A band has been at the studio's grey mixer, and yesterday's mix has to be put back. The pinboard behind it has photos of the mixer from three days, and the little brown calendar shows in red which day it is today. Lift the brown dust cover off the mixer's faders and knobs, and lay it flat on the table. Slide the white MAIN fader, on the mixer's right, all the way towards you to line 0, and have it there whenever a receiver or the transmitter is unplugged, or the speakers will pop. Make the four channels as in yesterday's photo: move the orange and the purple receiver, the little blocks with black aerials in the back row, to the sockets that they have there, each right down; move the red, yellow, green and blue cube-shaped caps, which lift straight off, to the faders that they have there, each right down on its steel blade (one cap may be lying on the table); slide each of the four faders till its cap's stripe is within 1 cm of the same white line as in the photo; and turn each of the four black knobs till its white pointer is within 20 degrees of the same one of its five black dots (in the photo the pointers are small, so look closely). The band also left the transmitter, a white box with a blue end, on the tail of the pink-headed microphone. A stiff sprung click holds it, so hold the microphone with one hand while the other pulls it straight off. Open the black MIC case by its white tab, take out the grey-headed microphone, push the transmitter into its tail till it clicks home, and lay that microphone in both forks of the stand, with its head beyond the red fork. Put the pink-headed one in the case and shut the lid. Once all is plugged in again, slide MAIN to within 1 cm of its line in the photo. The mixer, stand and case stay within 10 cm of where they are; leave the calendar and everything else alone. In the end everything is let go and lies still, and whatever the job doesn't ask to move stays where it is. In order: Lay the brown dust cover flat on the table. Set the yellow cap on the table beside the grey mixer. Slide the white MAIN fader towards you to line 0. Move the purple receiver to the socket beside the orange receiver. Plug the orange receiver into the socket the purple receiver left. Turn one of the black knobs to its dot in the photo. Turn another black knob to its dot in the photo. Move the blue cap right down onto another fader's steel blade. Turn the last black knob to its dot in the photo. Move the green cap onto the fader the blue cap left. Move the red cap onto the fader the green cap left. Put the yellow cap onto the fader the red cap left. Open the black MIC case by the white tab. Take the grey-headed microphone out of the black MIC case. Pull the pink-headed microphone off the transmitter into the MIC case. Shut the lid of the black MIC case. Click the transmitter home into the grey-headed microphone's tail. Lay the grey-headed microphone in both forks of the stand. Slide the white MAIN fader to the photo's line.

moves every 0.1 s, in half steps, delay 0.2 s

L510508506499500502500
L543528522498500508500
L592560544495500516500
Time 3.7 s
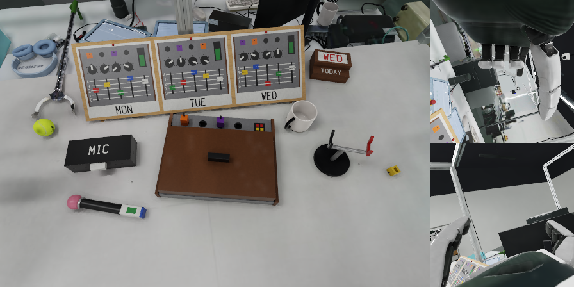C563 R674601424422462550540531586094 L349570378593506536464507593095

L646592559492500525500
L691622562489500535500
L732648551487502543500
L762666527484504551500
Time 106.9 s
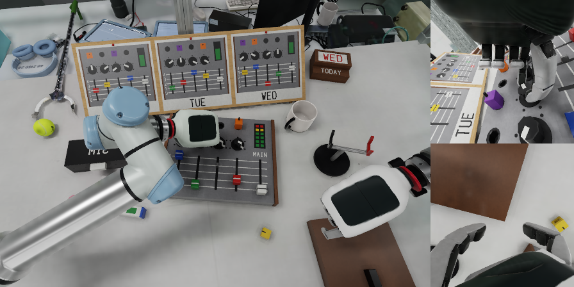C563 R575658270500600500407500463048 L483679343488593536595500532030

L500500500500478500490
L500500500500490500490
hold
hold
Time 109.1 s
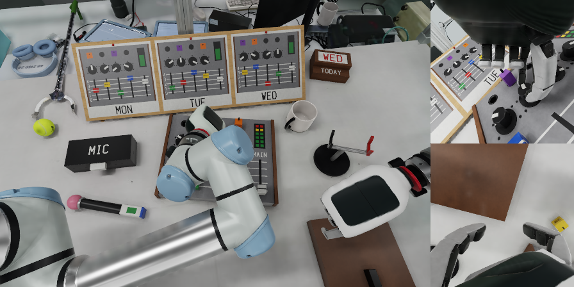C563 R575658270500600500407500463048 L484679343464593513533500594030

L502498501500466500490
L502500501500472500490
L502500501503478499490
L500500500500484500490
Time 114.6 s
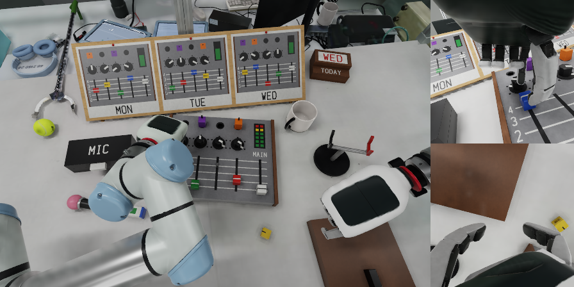C563 R575658270500600500407500463049 L466675330500600500507500600046

L501522498
L501522498
L501516498
L501508498
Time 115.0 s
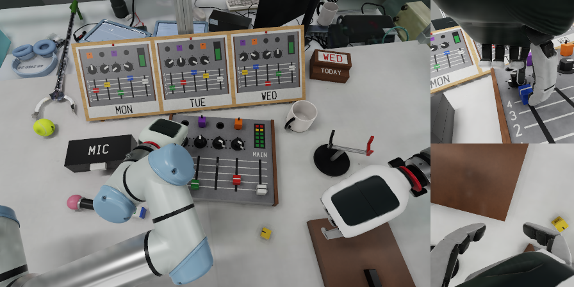C563 R575658270500600500407500463049 L466679330500600500507500600046

L501506498
L499502497500500500491
L501502498500500500491
L501502498500500500483
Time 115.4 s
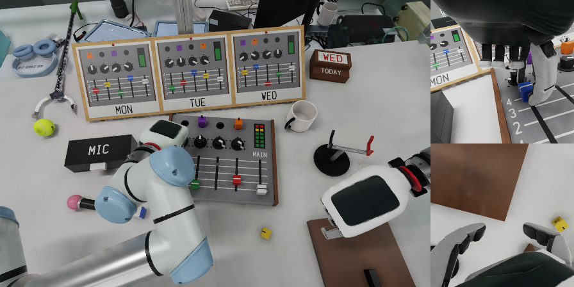C563 R575658270500600500407500463049 L466680330500600500507500600046

L501502498500500500483
L501502498500500500483
L501500498500500500484
L500500500500500500486
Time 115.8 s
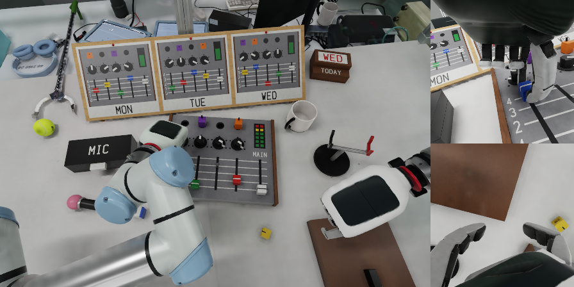C563 R575658270500600500407500463049 L466681330500600500507500600026

L500500500500500500491
L500500500500500500491
L500490500500500500491
L500478500
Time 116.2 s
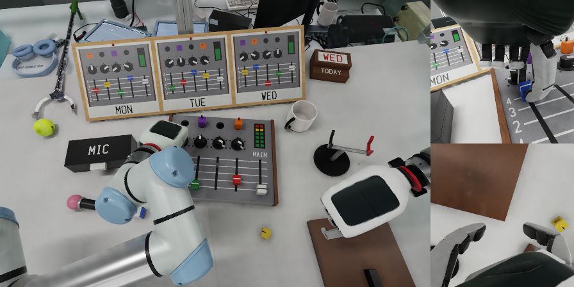C563 R575658270500600500407500463049 L466681330500600500507500600025

L500466500
L501464503
L501474503
L501476503
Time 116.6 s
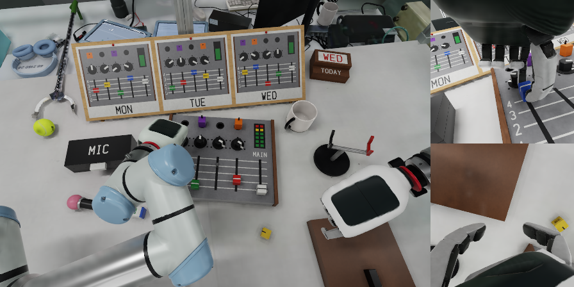C563 R575658270500600500407500463049 L466677329500600500507500600025

L499472502
L500464504
L498474503
L500486504
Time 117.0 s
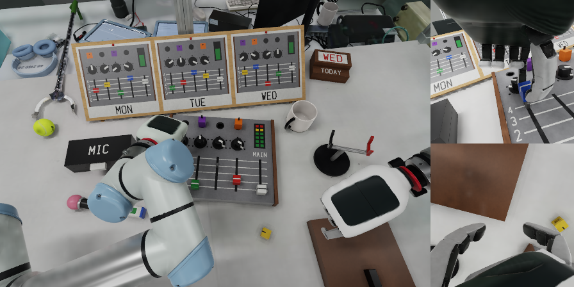C563 R575658270500600500407500463049 L466673329500600500507500600025

L499494502
hold
hold
hold
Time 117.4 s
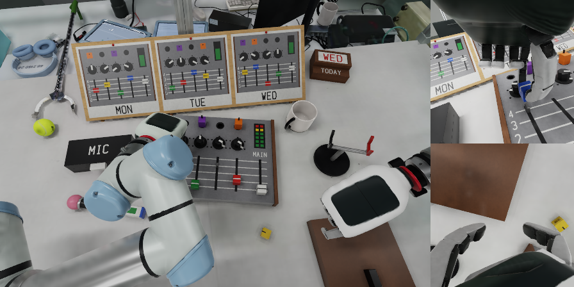C563 R575658270500600500407500463049 L466670329500600500507500600025

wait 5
L541504494
L630504471501502498490
L710502446503504495490
L699496440503504495490
L609496464
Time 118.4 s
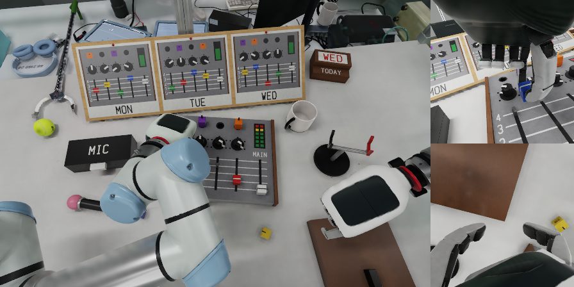C563 R575658270500600500407500463049 L479670327500600500508500600025

L532500489
L501502498
L499504497
hold
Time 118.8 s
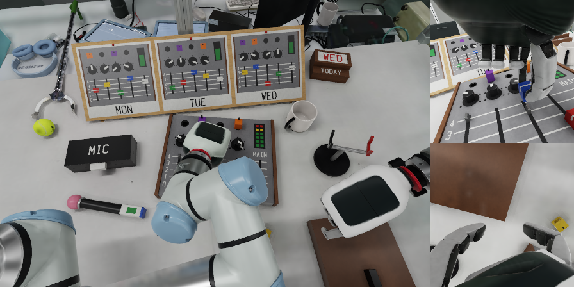C563 R575658270500600500407500463049 L498670321502600501509498600025

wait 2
L501510498499498502490
L501518498
L501522498501496503490
L503514499
L500514500
L502512501
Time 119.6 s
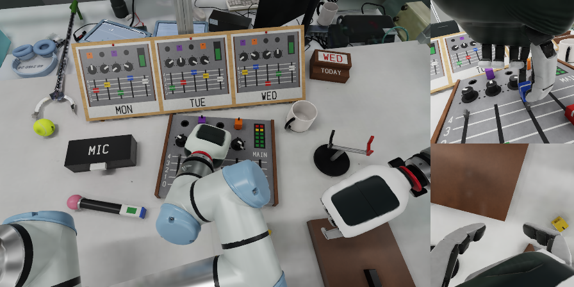C563 R575658270500600500407500463049 L498673321501600501508499600025

L502516501
L498512499
L498510499
L498510499
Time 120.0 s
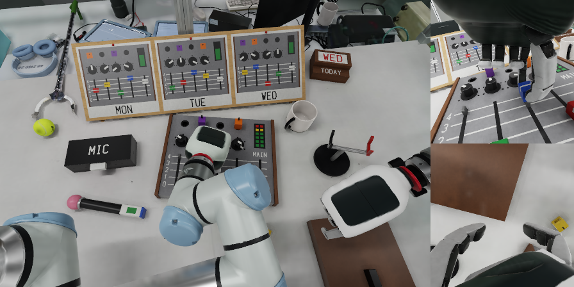C563 R575658270500600500407500463049 L498675321501600502507498600025

L500512500
L500510500
L500508500
L500508500
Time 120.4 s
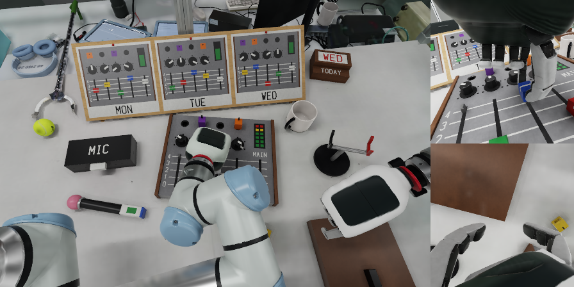C563 R575658270500600500407500463049 L498677321501600502507498600025

L500508500
L498508499
L498506499
L498506499
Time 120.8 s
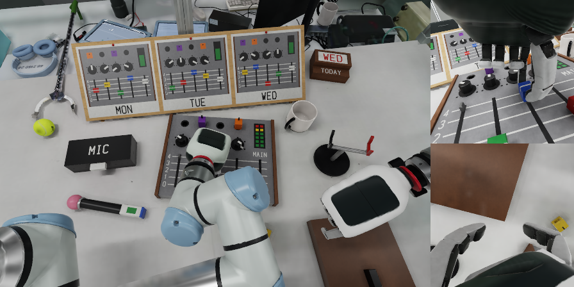C563 R575658270500600500407500463049 L498678321501600502507498600025

L500508500
L498508499
L498508499
L498506499
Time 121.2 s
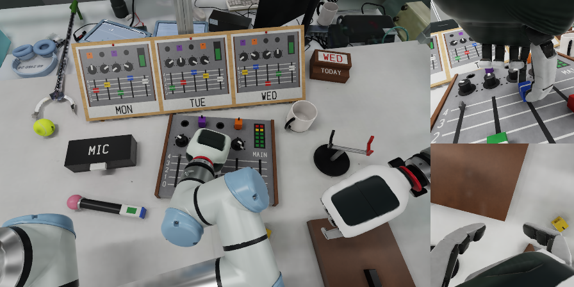C563 R575658270500600500407500463049 L498679321501600502507498600025

L500506500
L500506500
L500508500
L498508499
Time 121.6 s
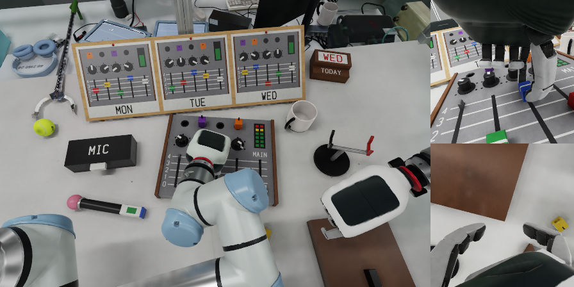C563 R575658270500600500407500463049 L498680321501600502507498600025

L498506499
hold
hold
hold
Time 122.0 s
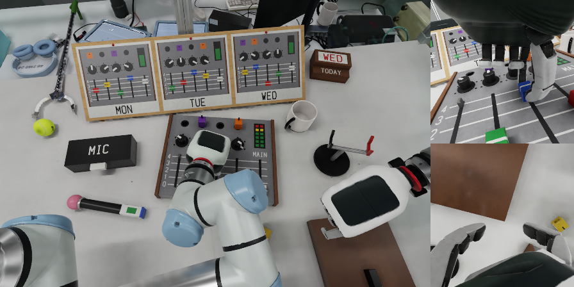C563 R575658270500600500407500463049 L498681321501600502507498600025

L500498500
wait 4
L500500512
L502500524
L501500526
L502500524
L501500522
L501500522
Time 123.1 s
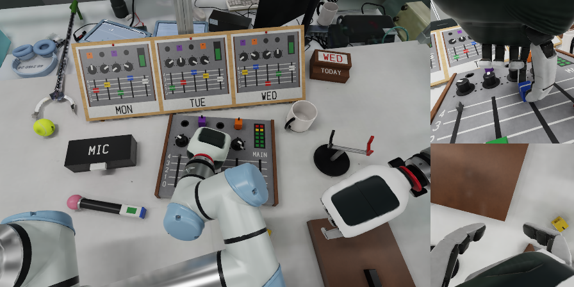C563 R575658270500600500407500463049 L498681324501600501507498600025

L501500514
L499500509
L501500505
L501500503499500502533
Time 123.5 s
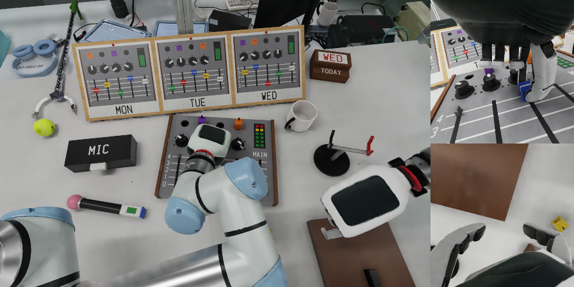C563 R575658270500600500407500463049 L498681327501600502507498600025

L501500503499500502533
L501500503500500500520
L500498504501500498506
hold
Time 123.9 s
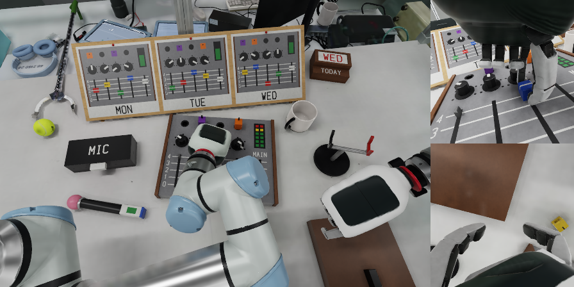C563 R575658270500600500407500463049 L499681327500600501507499600045

hold
hold
L500488500
L500476500
L500474500
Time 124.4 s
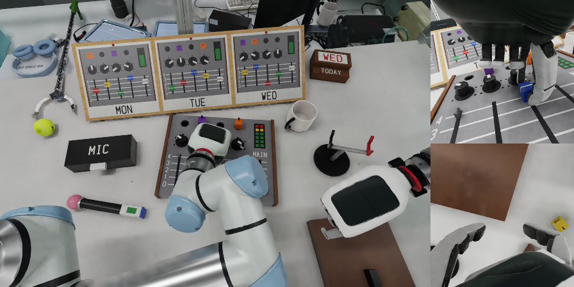C563 R575658270500600500407500463049 L498680327501600501507499600046

L503472499
L503470499
L504472500
L503472502
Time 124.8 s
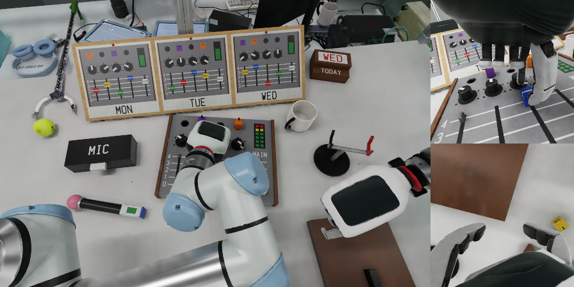C563 R575658270500600500407500463049 L498676327500600501507499600046

L504470500
L503470499
L503482499
L502494501
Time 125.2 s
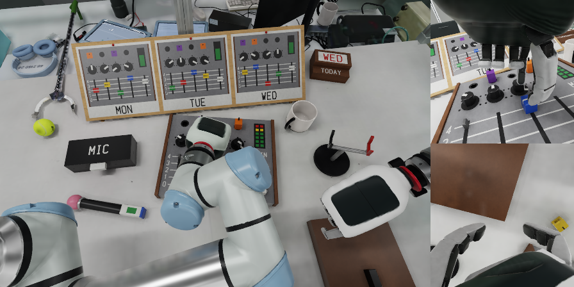C563 R575658270500600500407500463049 L498672327500600501507499600046

hold
hold
L504498500
L504498500
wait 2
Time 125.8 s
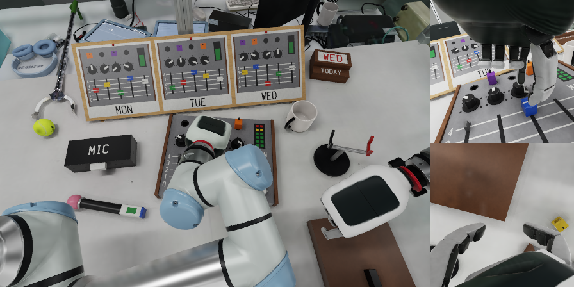C563 R575658270500600500407500463049 L498670327501600501507499600046

hold
L462502522499490502500
L375500571496466502500
L293494613496444502500
L300488606497446501500
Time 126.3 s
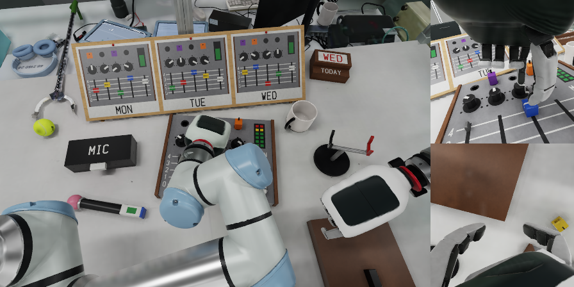C563 R575658270500600500407500463049 L495670329500600501504499600046

L387492555500470500500
L466498515500492500500
L496504500
hold
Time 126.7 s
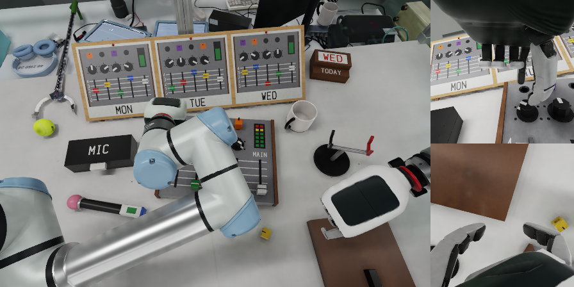C563 R575658270500600500407500463049 L467668345500600500477500597046

hold
hold
hold
hold
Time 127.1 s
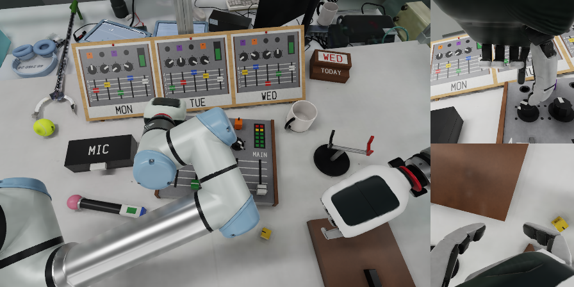C563 R575658270500600500407500463049 L467669345500600500478500597046

hold
L501510498
L501518498
L499524497
L498522499
L498516499
L500516500
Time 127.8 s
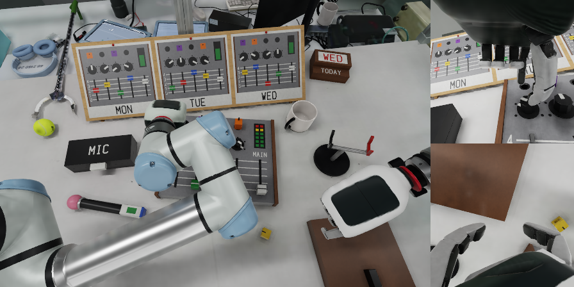C563 R575658270500600500407500463049 L467671344500600500478500597046

L500516500
L500518500
L500516500
L499514497
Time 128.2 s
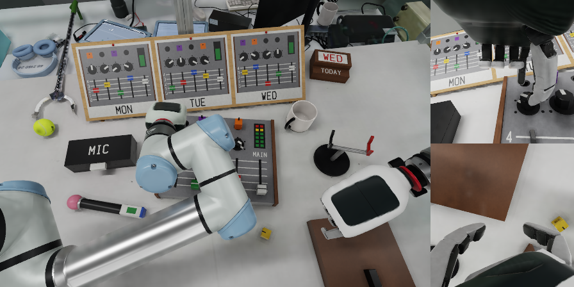C563 R575658270500600500407500463049 L467674344500600500478500597046

L499512497
L501510498
L500510500
L500510500
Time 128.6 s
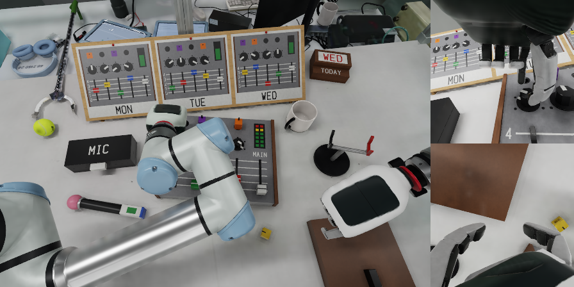C563 R575658270500600500407500463049 L467676344500600500478500597046

L500508500
L500508500
L500508500
L501506498
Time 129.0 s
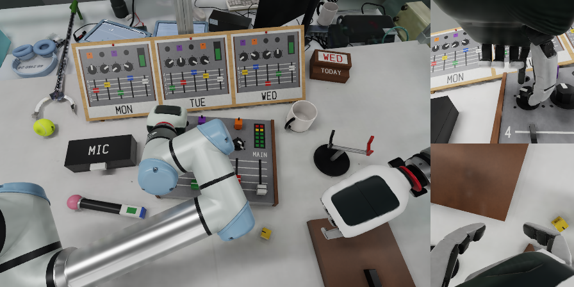C563 R575658270500600500407500463049 L467678344500600500478500597046

L501506498
L501506498
L500508500
L500506500
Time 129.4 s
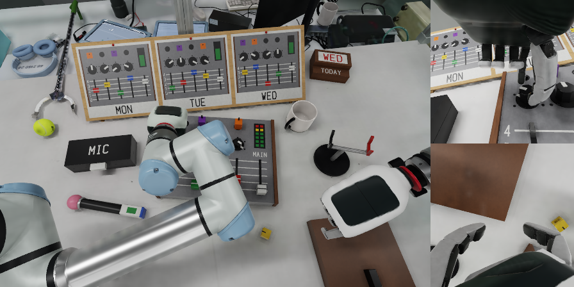C563 R575658270500600500407500463049 L467678344500600500478500597046

L498504499
hold
L500502500500500500491
L502500501500500500491
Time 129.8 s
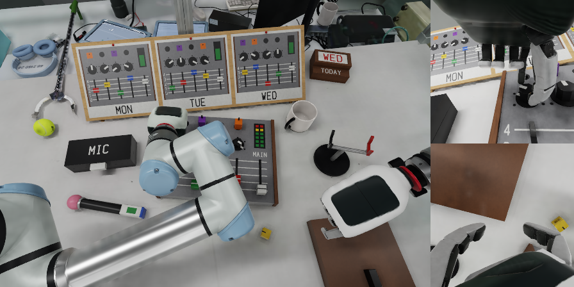C563 R575658270500600500407500463049 L467679344500600500478500597046

L502500501500500500483
L503500499500500500483
L501500498500500500483
L501500498500500500483
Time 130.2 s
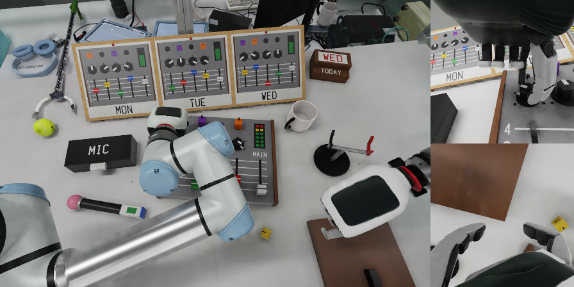C563 R575658270500600500407500463049 L466679344500600500478500597033

L501500498500500500484
L501500498500500500491
L501500498500500500491
L502498501500512500491
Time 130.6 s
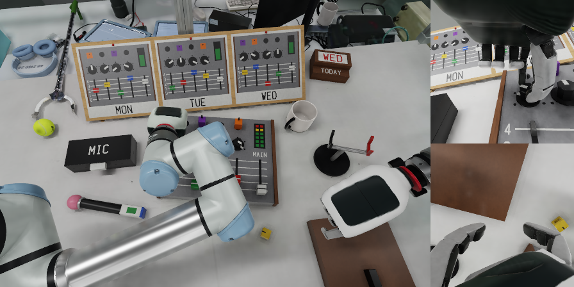C563 R575658270500600500407500463049 L466679344499600500478500597030

L502496501498524499490
L500498500498534499490
L499498502501534498490
L499498502501534498490
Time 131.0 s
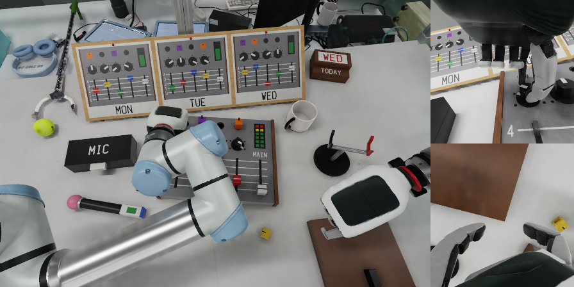C563 R575658270500600500407500463049 L467679344499600499486501599030

L499498502500534500490
L499498502500534500490
L499500502500534500490
L499500502501534498490
